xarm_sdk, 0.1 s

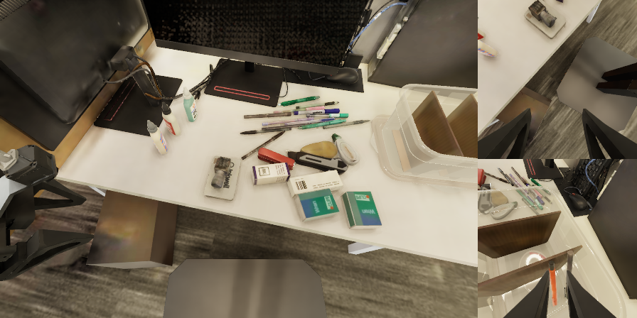R 513 -520 157, 52 65 -55, 84 -52 18, 18. L 292 243 171, 24 -43 -87, -87 -50 0, 56. Base. Camera 219 26 461, 50 0 -87, 0 -100 0
right.set_servo_cartesian([512.5, -520.2, 156.8, 162.0, -54.3, 73.0])
right.set_gripper_position(156)
left.set_servo_cartesian([291.9, 243.0, 170.5, 179.9, -29.4, -60.3])
left.set_gripper_position(479)
base.move(0.0, 0.0, 0.0)

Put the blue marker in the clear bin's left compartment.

right.set_servo_cartesian([518.4, -509.5, 154.8, 161.0, -49.2, 72.7])
right.set_gripper_position(159)
left.set_servo_cartesian([291.9, 243.0, 170.4, 179.9, -29.3, -60.3])
left.set_gripper_position(486)
